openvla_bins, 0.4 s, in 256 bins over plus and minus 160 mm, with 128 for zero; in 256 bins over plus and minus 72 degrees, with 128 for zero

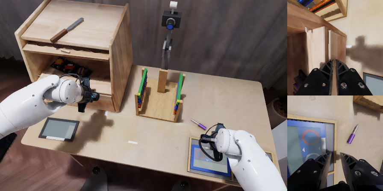R 314 205 831, 7 25 97, 18 -96 23, 25. L -233 7 857, 19 10 98, -15 99 -7, 3. Camera 861, 0 -56 -83

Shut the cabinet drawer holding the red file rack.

128 128 128 128 128 128 71 127 132 125 128 128 128 12
